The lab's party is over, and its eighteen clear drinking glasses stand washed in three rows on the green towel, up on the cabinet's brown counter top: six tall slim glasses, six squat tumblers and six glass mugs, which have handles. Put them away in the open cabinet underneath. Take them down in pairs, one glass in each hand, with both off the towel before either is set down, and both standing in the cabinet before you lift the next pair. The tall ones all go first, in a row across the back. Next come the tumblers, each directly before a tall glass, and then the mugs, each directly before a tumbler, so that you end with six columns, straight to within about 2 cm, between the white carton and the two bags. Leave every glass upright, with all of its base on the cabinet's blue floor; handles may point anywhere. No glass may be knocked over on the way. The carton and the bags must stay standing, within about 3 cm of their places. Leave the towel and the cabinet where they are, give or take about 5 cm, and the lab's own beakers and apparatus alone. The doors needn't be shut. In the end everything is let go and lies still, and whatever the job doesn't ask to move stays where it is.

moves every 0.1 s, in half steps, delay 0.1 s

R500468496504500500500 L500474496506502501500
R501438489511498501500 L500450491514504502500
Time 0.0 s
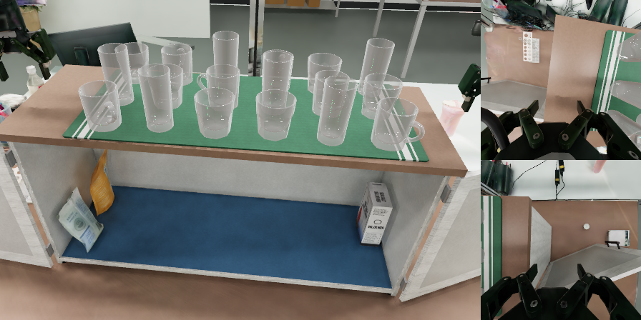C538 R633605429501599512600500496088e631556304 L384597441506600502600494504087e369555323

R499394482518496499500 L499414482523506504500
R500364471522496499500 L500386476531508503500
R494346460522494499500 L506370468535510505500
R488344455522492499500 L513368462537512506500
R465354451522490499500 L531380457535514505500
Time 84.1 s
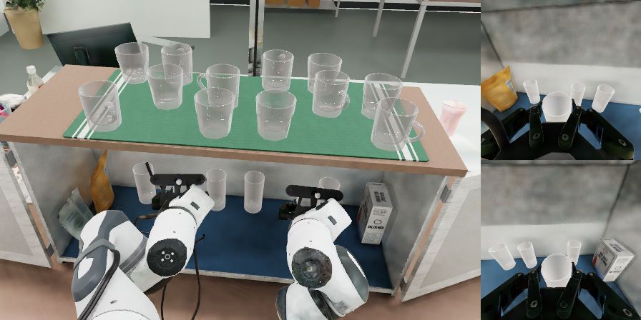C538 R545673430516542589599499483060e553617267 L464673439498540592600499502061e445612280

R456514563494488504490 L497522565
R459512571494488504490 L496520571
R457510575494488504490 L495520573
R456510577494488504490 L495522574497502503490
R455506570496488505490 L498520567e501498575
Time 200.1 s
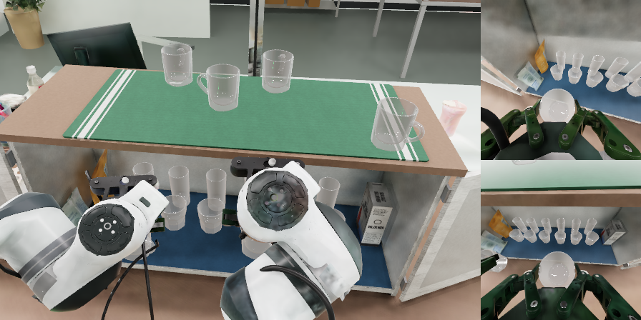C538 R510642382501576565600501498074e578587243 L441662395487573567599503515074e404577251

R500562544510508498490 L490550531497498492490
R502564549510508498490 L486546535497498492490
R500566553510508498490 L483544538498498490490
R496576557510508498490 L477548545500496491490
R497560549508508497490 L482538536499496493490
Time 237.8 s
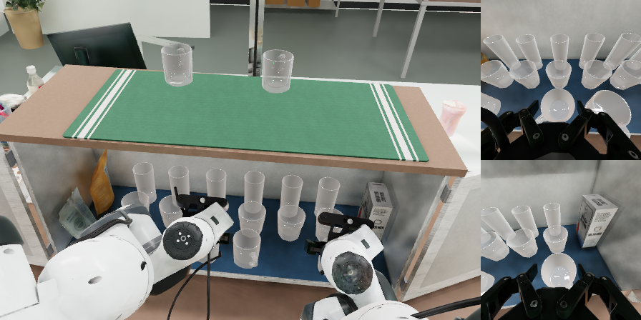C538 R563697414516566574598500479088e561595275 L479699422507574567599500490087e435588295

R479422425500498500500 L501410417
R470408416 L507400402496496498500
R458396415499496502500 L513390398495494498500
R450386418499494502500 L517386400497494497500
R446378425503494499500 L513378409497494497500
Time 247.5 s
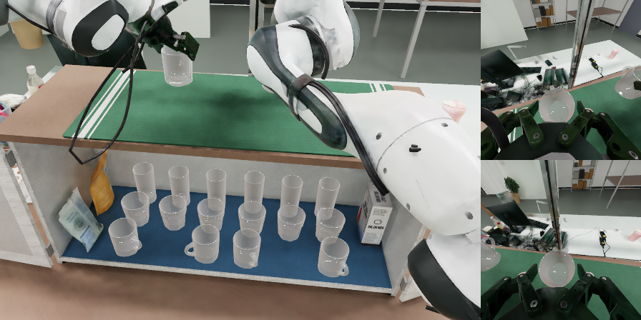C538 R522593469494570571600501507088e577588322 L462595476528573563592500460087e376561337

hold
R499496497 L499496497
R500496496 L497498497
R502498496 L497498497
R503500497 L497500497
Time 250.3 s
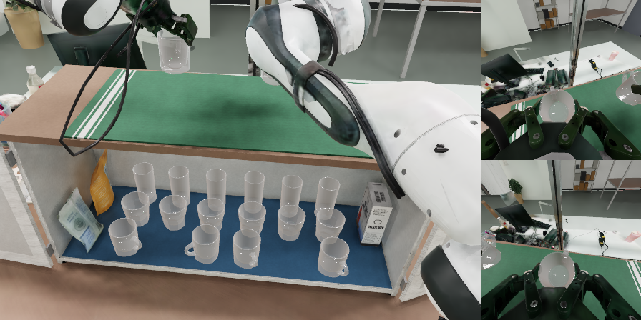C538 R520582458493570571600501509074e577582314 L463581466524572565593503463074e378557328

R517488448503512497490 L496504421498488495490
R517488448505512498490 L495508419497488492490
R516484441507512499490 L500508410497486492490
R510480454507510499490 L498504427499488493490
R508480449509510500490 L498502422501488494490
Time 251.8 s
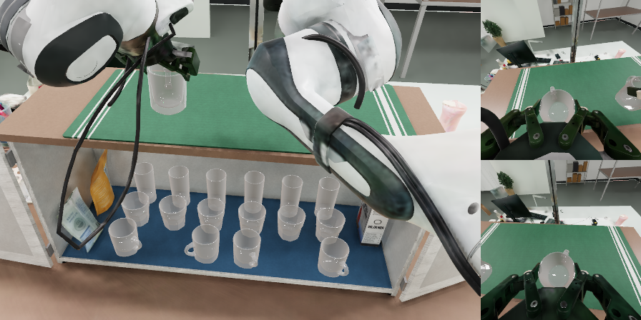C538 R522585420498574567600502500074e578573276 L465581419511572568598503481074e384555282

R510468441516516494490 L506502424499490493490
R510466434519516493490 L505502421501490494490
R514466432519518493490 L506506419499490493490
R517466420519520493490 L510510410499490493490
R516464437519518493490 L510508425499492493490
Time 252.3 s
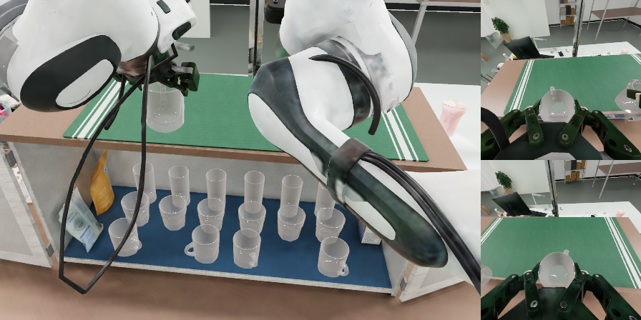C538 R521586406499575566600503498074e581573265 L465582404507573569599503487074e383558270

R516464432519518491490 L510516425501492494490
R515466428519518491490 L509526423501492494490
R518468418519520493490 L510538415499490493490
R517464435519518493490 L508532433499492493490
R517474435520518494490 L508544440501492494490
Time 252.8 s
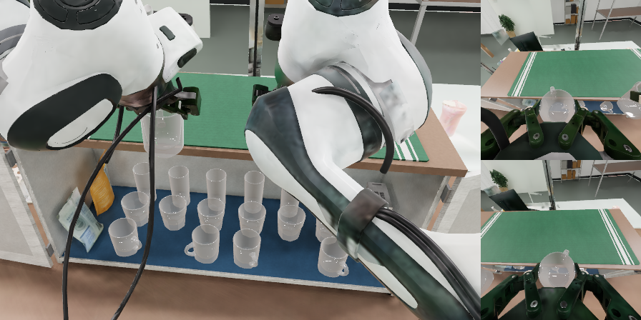C538 R522587392502575566600502494074e582576254 L466586390503573569600503493074e382562260

R517486435520518494490 L506556448502494492490
R518496427519518493490 L507572446501494494490
R516490441520516494490 L508558459501496494490
R516500450520516494490 L509564471502498492490
R515514456520516496490 L510570483502498490490
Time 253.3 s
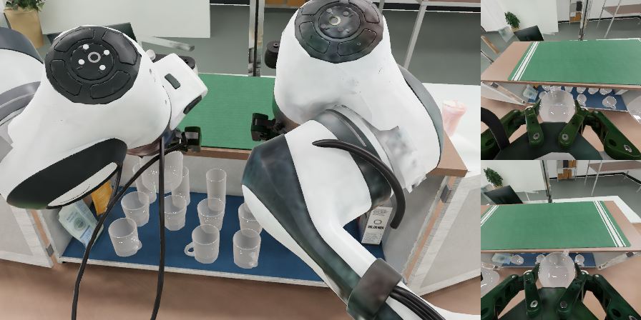C538 R522593379506575565600501491074e584580244 L466597380498573568600504498074e381567253

R516528459520516496490 L514584489502500490490
R511516470519514498490 L514568493502500490490
R506524483521512498490 L512570499502502490490
R500534496522508501490 L512570503502502490490
R496548505522508501490 L513582506502502490490
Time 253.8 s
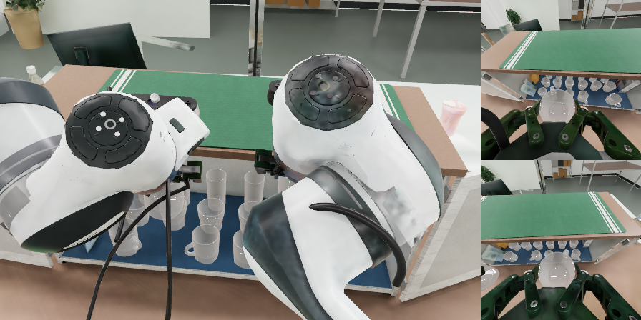C538 R525603372510576565599498486074e586585236 L466611378498573568600504500074e382569249

R496530509522508501490 L513564506504502491490
R496532514522506501490 L512568508503502493490
R494534519522506501490 L512570512503502493490
R492544523521504503490 L513580515502500490490
R493528521521504503490 L515564516502500490490
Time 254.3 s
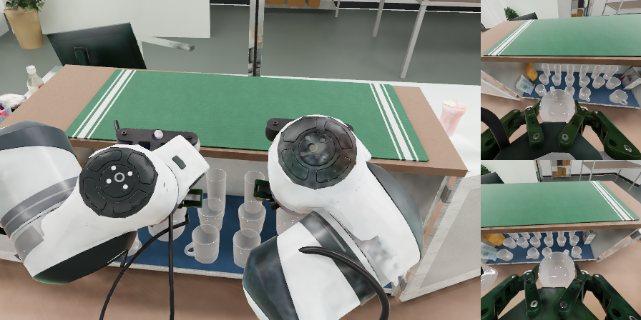C538 R525616372511575565599498486074e585589233 L466624378498573568600504499074e383570249

R494530523521504503490 L514568517502500490490
R493532525521504503490 L516572518502502492490
R492542527521504503490 L518584519500502491490
R493526525522506501490 L518568515498502490490
R495528531522506501490 L516572518498502490490
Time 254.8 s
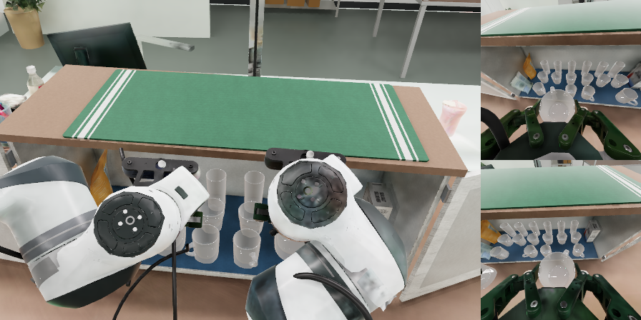C538 R526633374510575565599498486074e584591232 L465640381497571570600505500074e388572249

R494530537522506501490 L516574523497502488490
R493540545522504501490 L515586529497502488490
R493524545520506500490 L516570523496502489490
R495528550520506500490 L511570529496502489490
R495530555519506502490 L509570533497502488490
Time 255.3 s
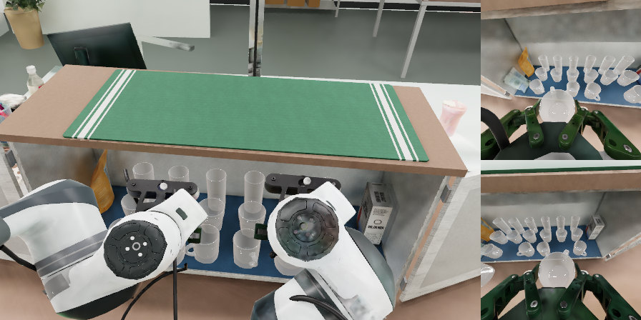C538 R527646377511575565599498486074e582593232 L463654385497571570600505500074e395572252

R494540561519504502490 L506578540497502488490
R493526554519504502490 L507564532497502488490
R496530557518504499490 L505560537498502490490
R494534561517502501490 L505556542498502490490
R495544568517502501490 L502562549499502488490
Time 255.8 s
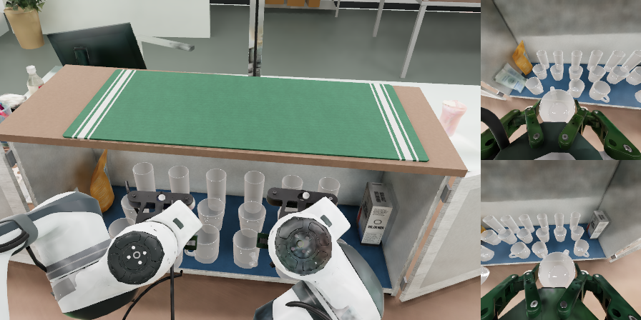C538 R529658382512574566599498485074e577596236 L460667391497572570600505500074e405572258

R493528558515502500490 L506546540499502488490
R495530564513502500490 L502542543499502488490
R495532568513500501490 L502540545499504488490
R494544576513498501490 L499544550499504488490
R491530564513498501490 L504532539498504490490
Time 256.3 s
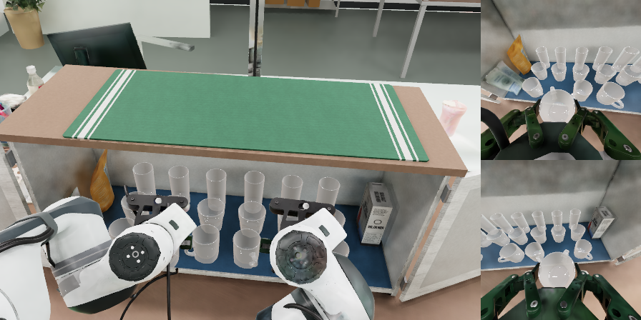C538 R531669389513573568599498483074e571598241 L456677400496572570600504501074e414574266

R493534569511498501490 L502530543498504490490
R490532570510498502490 L506526545498506490490
R487536571510498502490 L509524548498506490490
R483530567507498503490 L512520545498506490490
R480524563507498503490 L516512542499508488490
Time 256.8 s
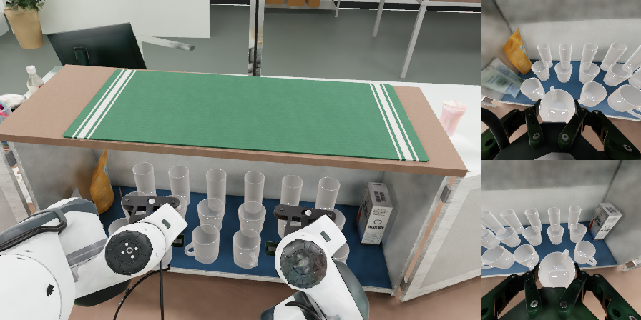C538 R535679397514571569598498482074e566600248 L450684407496572569600504502074e421576275

R475516559507496503490 L523506537501508489490
R476512553507496503490 L525502531500508491490
R474508547507496503490 L525500527500508491490
R474506543507498503490 L529496524500508491490
R475502541507498503490 L529494524500508491490
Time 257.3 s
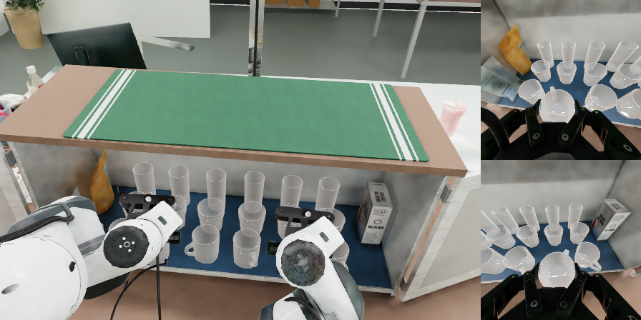C538 R537686403514571569598498482074e562602255 L447689413496572569600504502074e425577283

R475500541507496503490 L528492521502508492490
R476500542507496503490 L528492521502508490490
R476502544507496503490 L528492521502508490490
R475498539507498503490 L528490520502508492490
R473494536507498503490 L529486518502508492490
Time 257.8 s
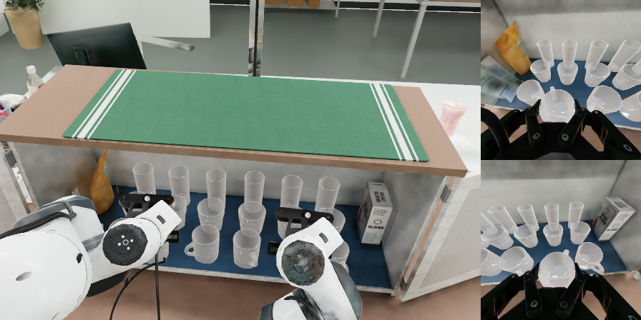C538 R538689405514571569598498482074e560603257 L446691415496573568600503503074e426577286

R472490531507498503490 L533482515502508492490
R473488530507498503490 L534482513502508492490
R473488530507498503490 L534482511502508492490
R473488530507498503490 L533482510502508492490
R479490528505498502490 L527486508502508492490
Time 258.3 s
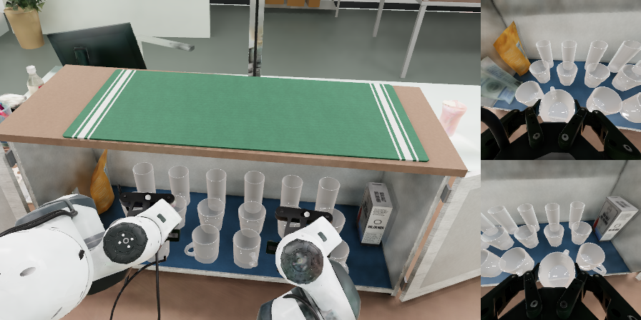C538 R536689406513571569598499483074e560603259 L447690416497572569600503501074e427577287

R487494523 L518492504501506494490
R496498514 L509496500
R499498506
hold
hold
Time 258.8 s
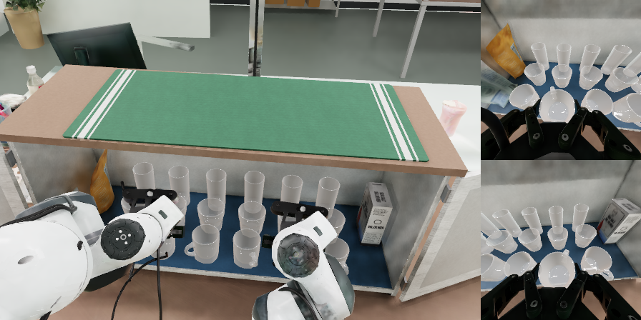C538 R534688409512570570599500483074e559603261 L450689417501572569600500498074e426576289

hold
R502498496
R501498494 L496502498
R501498494 L496502498
R501498494 L496502498
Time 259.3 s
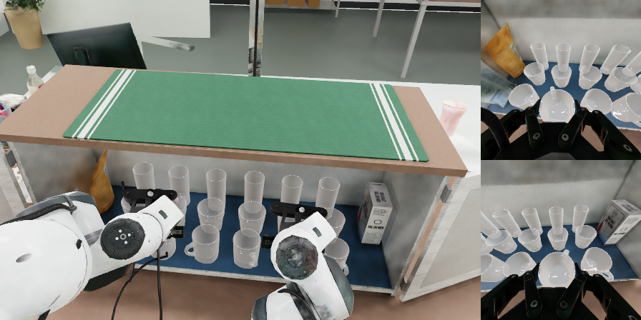C538 R534688410512569571599499483074e558605261 L450689417502572569600499498074e426576289

R502498496 L496500500
R505498498 L496500500
R505498498
R507498499
R507498499
R505498498
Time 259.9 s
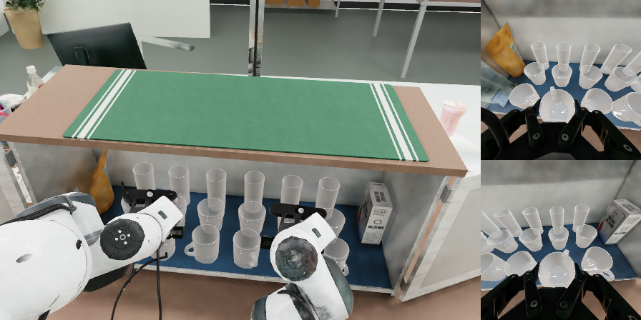C538 R534688409512569571599500484074e559605260 L450689417502572569600500498074e426576289

R503498497
hold
hold
hold
hold
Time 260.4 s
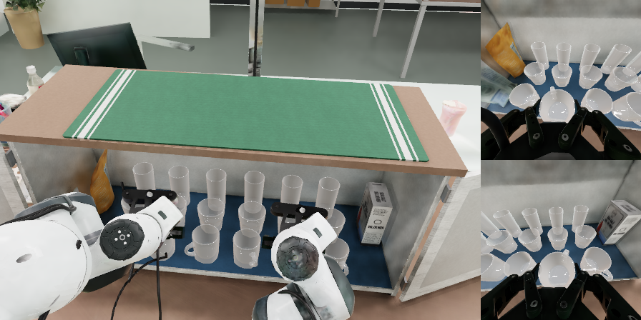C538 R534688409512569571599500483074e559605260 L450689417502572569600499498074e426576289

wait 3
R503510517 L500506515
R506518531 L500514529
R506532545 L499526541
R505542551 L502534549
R496542551 L506534549
R490540542 L510532540
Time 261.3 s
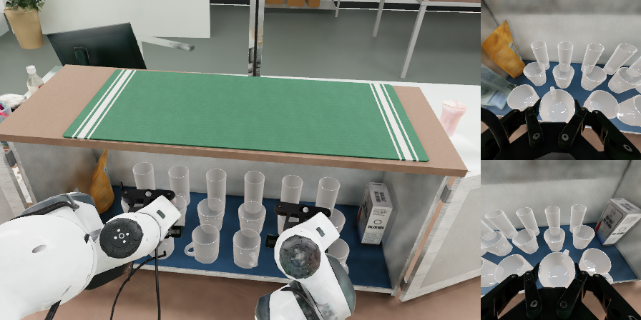C538 R537690412514569571598499482074e558605263 L449691420502572569600499499074e427577293

R483534532 L515530531
R480528524500494500490 L516528523
R479526521502494501490 L516526518
R482522520503494499490 L514522517
R484524521503494499490 L515520516
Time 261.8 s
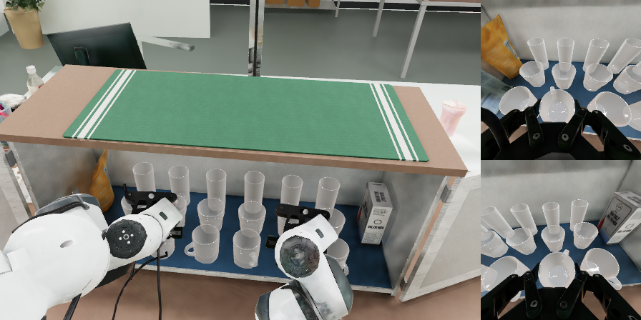C538 R538695415513570570598500481074e556606268 L448697424501572569600501498074e431581298

R486524522501494498490 L513520515
R486522522 L513520515
R484518521 L514514513
R484512521 L514510513500496496490
R482510520 L515506511500496496490
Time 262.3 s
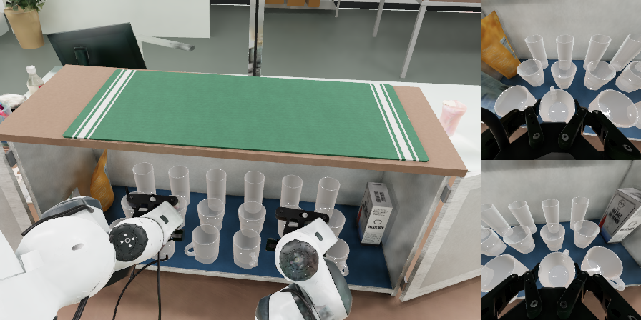C538 R538698415514570570598500481074e555607269 L448699424501572569600502497074e433583299

R483508519 L515504511500496496490
R483508519 L513504510500496496490
R488508517 L513506510500496496490
R492506514 L509506509500496496490
R497502507 L506504507
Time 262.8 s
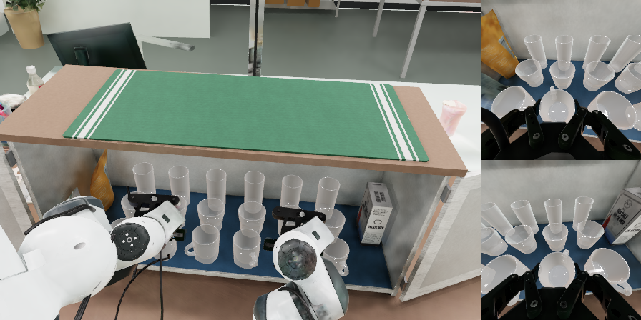C538 R536699417512570571599500483074e555608271 L449700425501572569600501497074e433584300

L503502503
R497498497
R498498495
R500498496
R501498494
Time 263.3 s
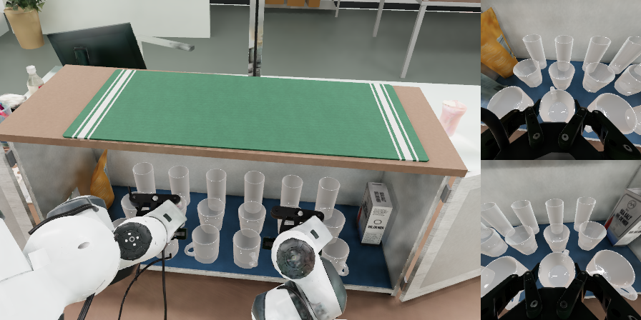C538 R535699418512569571599500484074e554609272 L450700426501572569600500498074e434584301

R501498494
R501498494
R502498495
R502498496
R503498497
R503498497
R503498497
R503498497500502500514 L499498497500500500514
R505498498500502500514 L499498497500500500514
R505498498500502500514 L499498497500500500514
R505498498500502500510 L499498497500500500510
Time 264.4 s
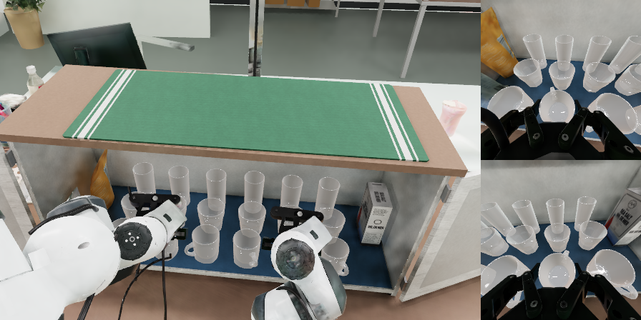C538 R535699418512569571599500484083e554609272 L450700426501572569600500498082e434584301

R504504495
R502508495
R502508496
R501506498
R501506498
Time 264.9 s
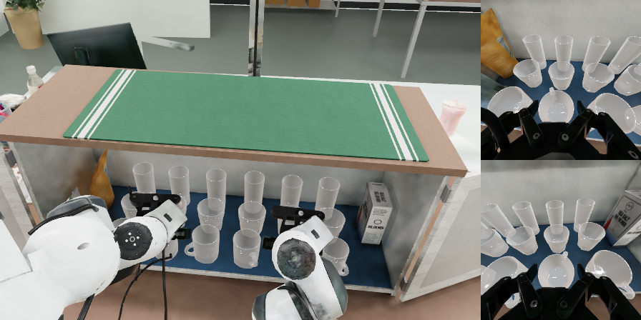C538 R536698418512569572599500484088e554609271 L450700426501572569600500498087e434584301

R501506498
R499506497 L496502498
R497498492 L497492488
R496490485 L497482479
R494472471 L498464462
R494456460 L499450445
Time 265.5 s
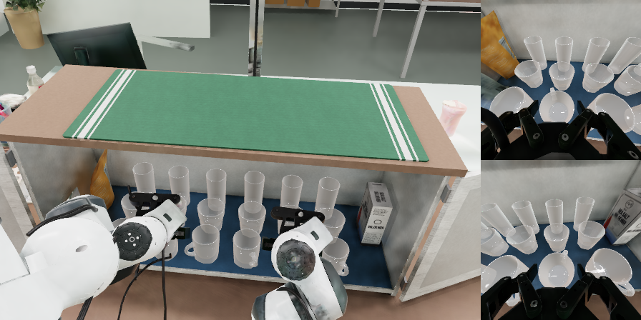C538 R535698417512569571599500483088e555609270 L450698425501571570600500498087e433584298

R494438447 L497436428
R494428436 L496430417
R496418423 L494430412495498498500
R496412417 L494432412493500497500
R500416419 L494438416495500498500
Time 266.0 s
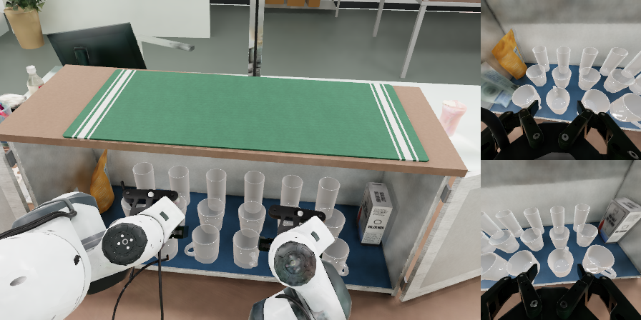C538 R532687407511569572599501483088e559606257 L451685414500570571600500499087e424577283

R503422422 L492442422494502499500
R508436435 L491452434493502501500
R511446448 L493458444495504502500
R512460464 L495472458495504502500
R513468475 L494480469497504503500
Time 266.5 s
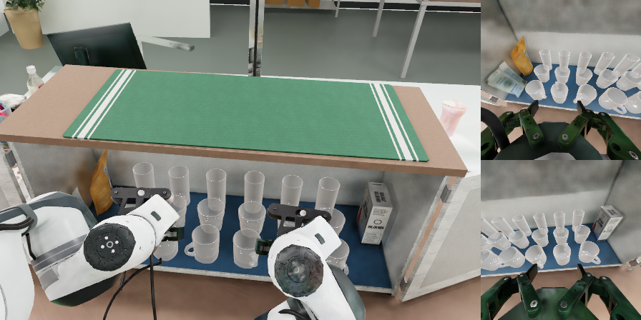C538 R529673393510569572599503483088e568603242 L450673401500571570600499501087e410571268

R514482489498500495500 L494492484
R514490498499500493500 L494498493
R516496503499500493500 L494502499
R515498505499500493500 L495502502
R514498504499500493500 L495502502
